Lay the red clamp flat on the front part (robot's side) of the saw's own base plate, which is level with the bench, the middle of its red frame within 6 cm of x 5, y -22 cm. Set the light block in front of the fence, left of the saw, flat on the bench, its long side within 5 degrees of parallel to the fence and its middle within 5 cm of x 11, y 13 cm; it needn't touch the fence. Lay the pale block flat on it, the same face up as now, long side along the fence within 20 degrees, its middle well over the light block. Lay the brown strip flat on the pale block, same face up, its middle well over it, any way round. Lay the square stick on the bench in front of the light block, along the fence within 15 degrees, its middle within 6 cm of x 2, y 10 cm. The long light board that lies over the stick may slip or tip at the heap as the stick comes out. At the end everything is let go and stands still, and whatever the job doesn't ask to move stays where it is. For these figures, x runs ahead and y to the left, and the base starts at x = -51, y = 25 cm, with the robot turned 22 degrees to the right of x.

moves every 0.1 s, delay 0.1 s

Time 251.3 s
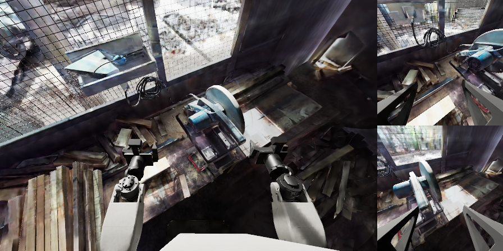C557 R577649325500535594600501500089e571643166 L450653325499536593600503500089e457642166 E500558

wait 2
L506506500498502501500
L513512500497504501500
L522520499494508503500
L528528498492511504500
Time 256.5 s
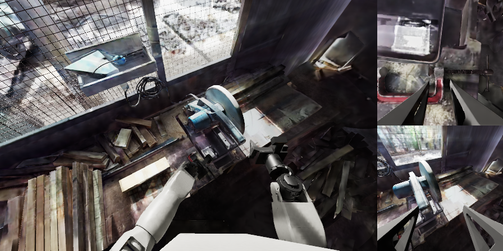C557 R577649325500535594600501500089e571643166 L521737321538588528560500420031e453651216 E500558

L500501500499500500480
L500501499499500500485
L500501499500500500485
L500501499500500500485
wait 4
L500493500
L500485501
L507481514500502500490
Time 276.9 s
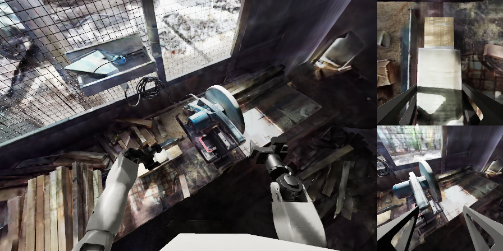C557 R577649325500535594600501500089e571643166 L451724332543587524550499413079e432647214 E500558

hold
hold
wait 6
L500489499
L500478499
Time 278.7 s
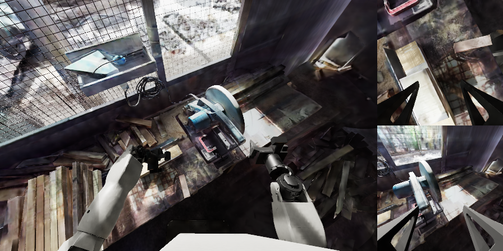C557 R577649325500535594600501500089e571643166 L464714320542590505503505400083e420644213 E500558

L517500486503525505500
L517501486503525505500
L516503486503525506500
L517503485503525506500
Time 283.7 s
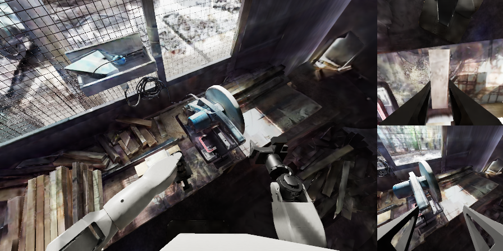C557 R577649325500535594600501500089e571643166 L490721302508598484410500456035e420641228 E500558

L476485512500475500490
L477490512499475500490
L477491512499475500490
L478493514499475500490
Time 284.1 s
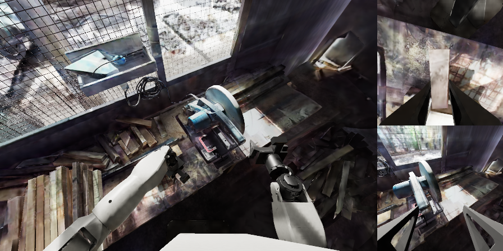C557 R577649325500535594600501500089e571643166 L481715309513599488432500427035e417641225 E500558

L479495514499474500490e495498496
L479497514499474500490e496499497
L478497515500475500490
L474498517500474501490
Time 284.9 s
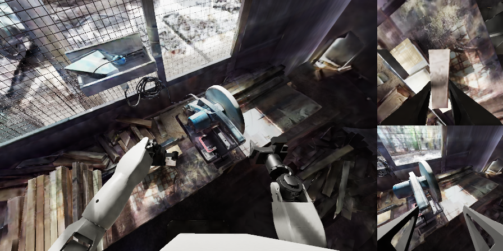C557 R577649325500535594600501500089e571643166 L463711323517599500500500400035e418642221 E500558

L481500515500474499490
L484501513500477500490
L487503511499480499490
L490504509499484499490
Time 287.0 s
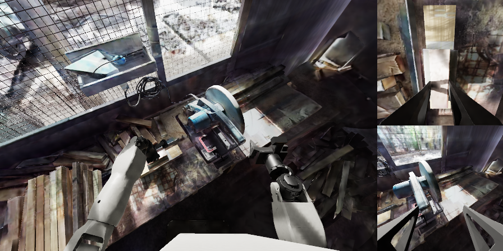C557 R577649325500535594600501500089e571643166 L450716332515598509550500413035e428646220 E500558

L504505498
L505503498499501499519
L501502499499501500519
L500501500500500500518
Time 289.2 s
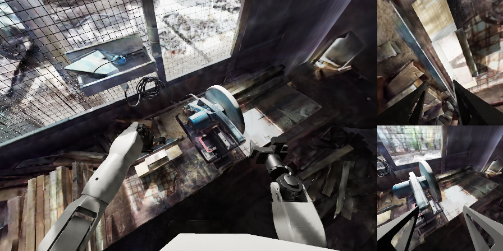C557 R577649325500535594600501500089e571643166 L441710343503600499499499400052e418638239 E500558

L475496529499523508505
L475497529499523508505
L475498529499523508500
L476498529498523508500
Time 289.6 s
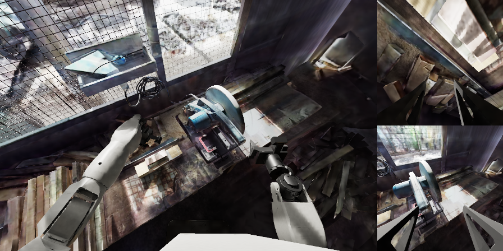C557 R577649325500535594600501500089e571643166 L434710353492600498464495407056e416632251 E500558

L476498529499523508500
L476498530499523508500
L478500526499521507500
L479501523499518507500
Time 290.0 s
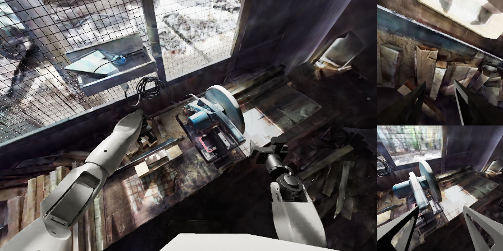C557 R577649325500535594600501500089e571643166 L426711364482598501435488425056e416627261 E500558

L485505518499513505500
L488509513499509504500
L495510507500504502500
L500511503
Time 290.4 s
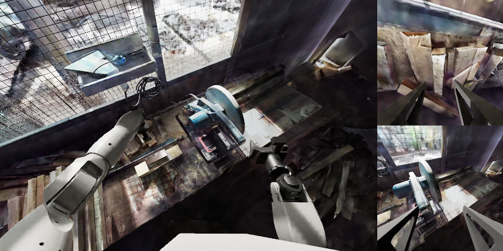C557 R577649325500535594600501500089e571643166 L419714370475597503424483437056e418624267 E500558

L500507501
L500503499
hold
L498500500
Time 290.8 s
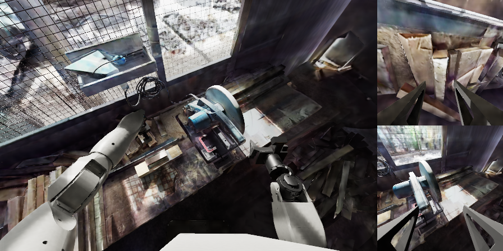C557 R577649325500535594600501500089e571643166 L420717370476597503424483438056e420624268 E500558

hold
L498499500
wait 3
L498503502
L497505503
L496506505
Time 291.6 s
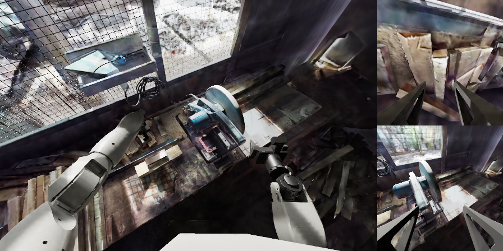C557 R577649325500535594600501500089e571643166 L419717370475597504424483438056e420624268 E500558

L498507504
L500509503
L500510502
L500510500
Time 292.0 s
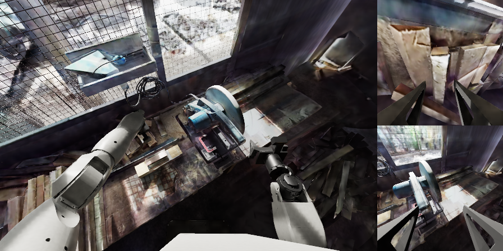C557 R577649325500535594600501500089e571643166 L418720372475597504424483437056e422623271 E500558

L500510499
L500511499
L500511500
L501509500
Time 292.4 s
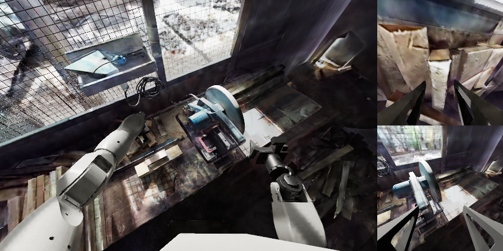C557 R577649325500535594600501500089e571643166 L417724371475597504424483437056e424623272 E500558

L501507501
L502505501
L502505501
L501502500500500499460
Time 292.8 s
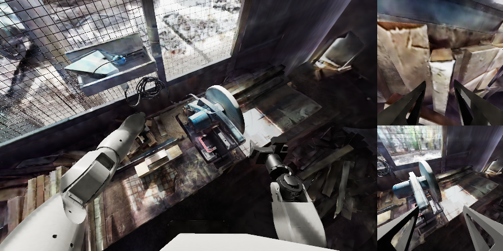C557 R577649325500535594600501500089e571643166 L417725372476597504424483438056e426623274 E500558

L500501499500500500460
L500501499500500500460
L501502500500500500470
L501502500500500500470
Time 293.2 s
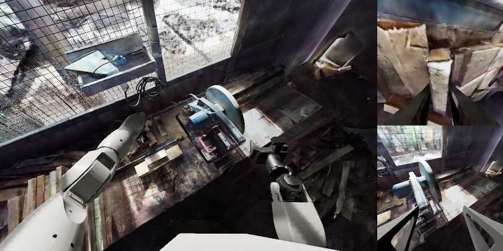C557 R577649325500535594600501500089e571643166 L417725372475597504424483438031e427623274 E500558

L501501500500500499470
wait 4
L502498498499500499490
L504495496497500497490
L506492491494500496490
L507489489493500495490
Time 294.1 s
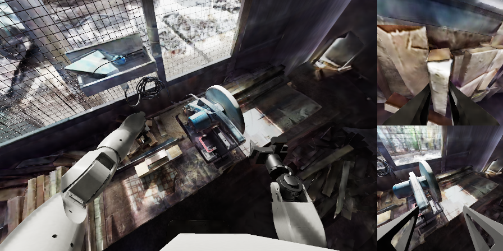C557 R577649325500535594600501500089e571643166 L418725371477597501423483438031e426623274 E500558

L507486488492500494490
L506484488491500493490
L505483489491500493490
L506483490491500493490
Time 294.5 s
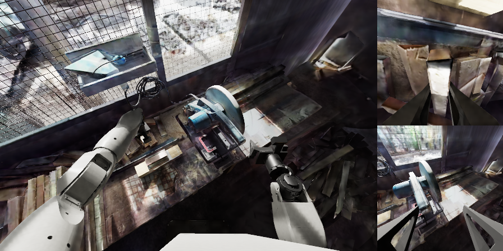C557 R577649325500535594600501500089e571643166 L422720366487599489422483440031e424623273 E500558

L506483490491501493490e492492505
L507484490491501493490e492491506
L507483489491501493490
L508483487492500494490
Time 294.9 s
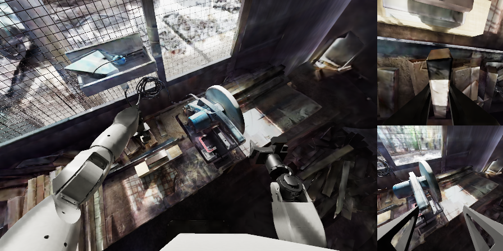C557 R577649325500535594600501500089e571643166 L426716361497597477420484442031e423621273 E500558

L511487485495500496490
L512492483497501498490e481499488
L508496485e479496491
L500497489
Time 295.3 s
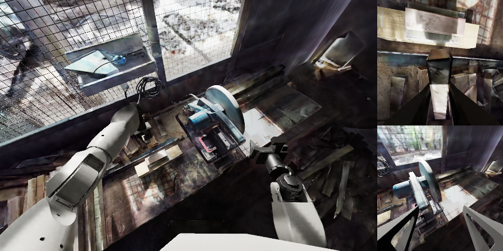C557 R577649325500535594600501500089e571643166 L433710355504595469419486444031e419621271 E500558

L495495497
L495496500
L498496502
L499497501
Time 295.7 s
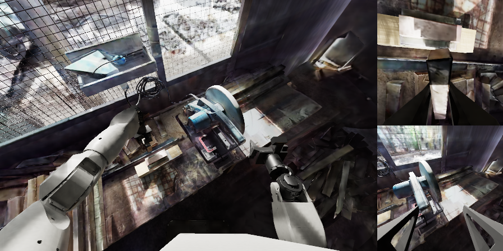C557 R577649325500535594600501500089e571643166 L432711352504595468419484444031e416621269 E500558

L499497501
L498497501
L498498501
L498499501
hold
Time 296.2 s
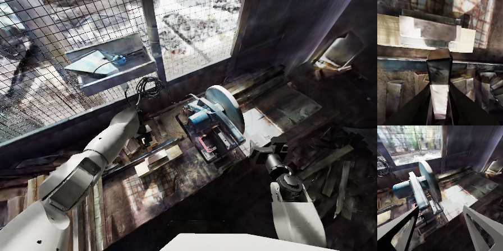C557 R577649325500535594600501500089e571643166 L432711352503595468419484444031e416621269 E500558

hold
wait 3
L501497499502499501490
L502494499504499501490
L505488497508498502490
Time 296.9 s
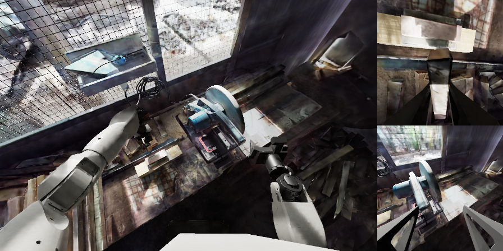C557 R577649325500535594600501500089e571643166 L433709353503595470419485443031e414621268 E500558

L505486495510497504490e470494481
L507480493513497505490e465491477
L505477492514497506490
L506473493515497506490
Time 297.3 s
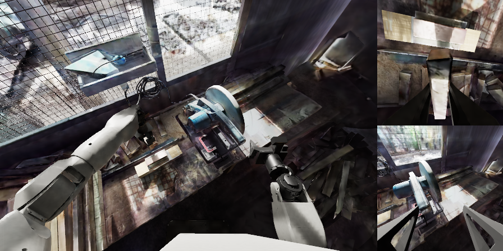C557 R577649325500535594600501500089e571643166 L436701353499599486423490437031e404619261 E500558

L509476491515496505490
L515483488512492504490
L519490486508487503490
L523498484504485502490
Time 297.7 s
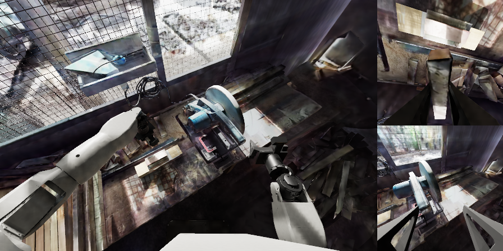C557 R577649325500535594600501500089e571643166 L440691350491600505431498428031e396618253 E500558

L526502484502484501490
L529504485501484500490
L529505486500484499490
L527506486500484499490
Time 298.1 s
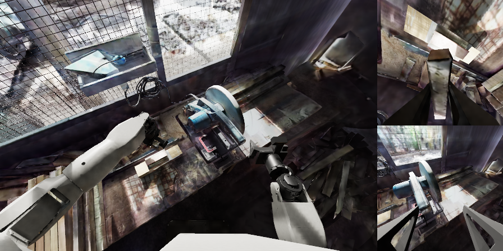C557 R577649325500535594600501500089e571643166 L447692344487599504450497413031e399622250 E500558

L526506486500483499490
L527506486500483499490
L528506486500483499490e510507502
L528506486500484500490e509505503
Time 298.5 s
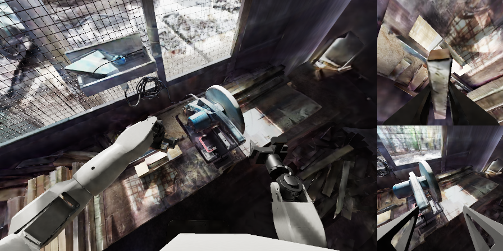C557 R577649325500535594600501500089e571643166 L456694339487599501474497403031e404626248 E500558

L526505488500484500490
L524504492501483500490
L527508488501483499490
L527512485500484499490
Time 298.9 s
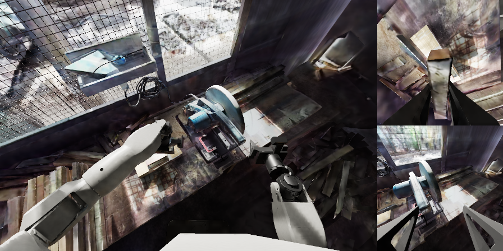C557 R577649325500535594600501500089e571643166 L464695335486599498499498400031e408629249 E500558

L527516484500484499490
L526521484500484500490
L525524486500484500490
L523529487500486500490
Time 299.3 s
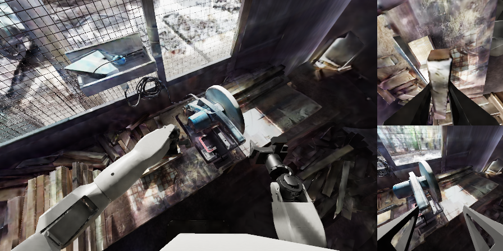C557 R577649325500535594600501500089e571643166 L473700331487599496523500403031e416635246 E500558

L526536483499487499490
L525531480497492498490e554528468
L523534482497493498490e549521473
L519538487499494499490
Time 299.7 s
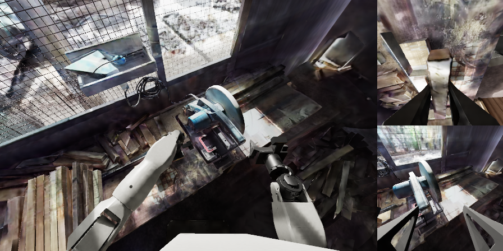C557 R577649325500535594600501500089e571643166 L477710328486599495539500408031e434645236 E500558

L517536489499495499490
L510530493499496499490e538509486
L506524497e538508487
L510522496
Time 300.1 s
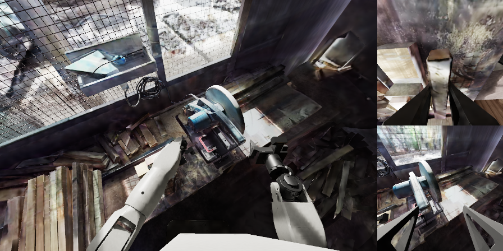C557 R577649325500535594600501500089e571643166 L479723325486599493545500411031e446649230 E500558

L516519491
L509512496500500499490e528503492
L503510498e530503491
L507510497
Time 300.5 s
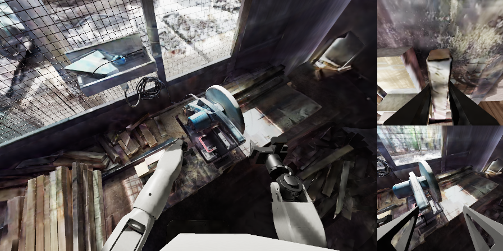C557 R577649325500535594600501500089e571643166 L479729325486599493546500411031e456650228 E500558

L515511493
L508508497e521501496
L503507499e522501496
L507507498
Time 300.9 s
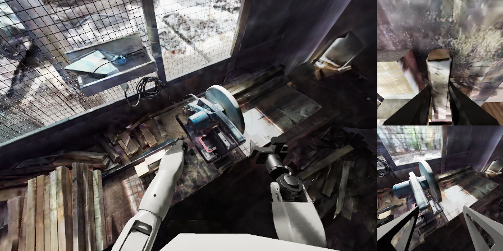C557 R577649325500535594600501500089e571643166 L480731326487599493546500411031e462650227 E500558

L512506495
L506504497500500499517
L503502499500500500517e508500498
L503501499500500500516e507500498
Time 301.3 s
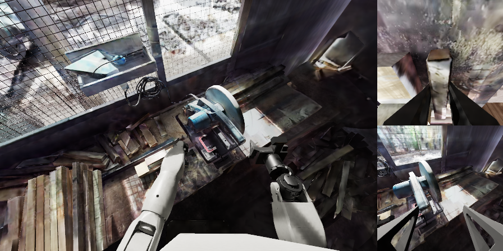C557 R577649325500535594600501500089e571643166 L481733325488599493546500411038e466650227 E500558

L506501498
L506502497
L502502498
hold
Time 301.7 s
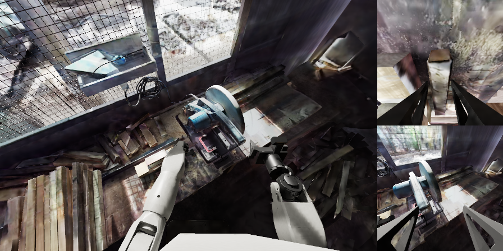C557 R577649325500535594600501500089e571643166 L482733325488599493546500411046e467650226 E500558

hold
hold
hold
hold
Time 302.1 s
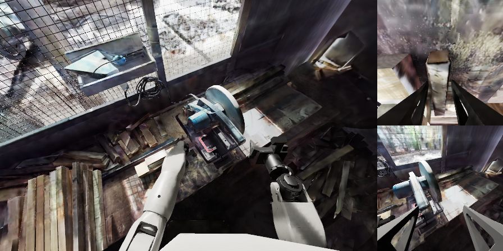C557 R577649325500535594600501500089e571643166 L483733325488599493546500411046e467650226 E500558

L499494500
L499488500
L499476500
L497467501e500501493
L494456499503500498500e498502485
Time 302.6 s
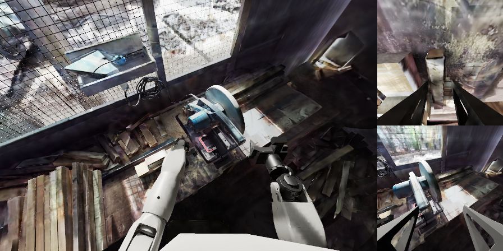C557 R577649325500535594600501500089e571643166 L483726324488599492545499411046e466650224 E500558

L495450495504500494500
L494454488506501488500
L486463486508500485500
L481475483508499486500e494502463
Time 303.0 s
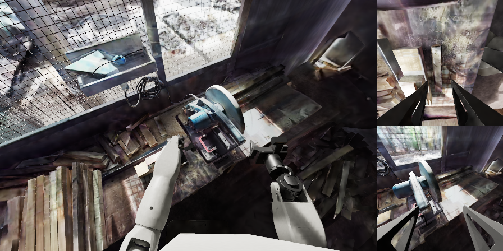C557 R577649325500535594600501500089e571643166 L482707323501600500545499411046e464651217 E500558

L487482482506500488500e495500467
L496488485504500491500
L499491490503501493500
L497496496502500497500
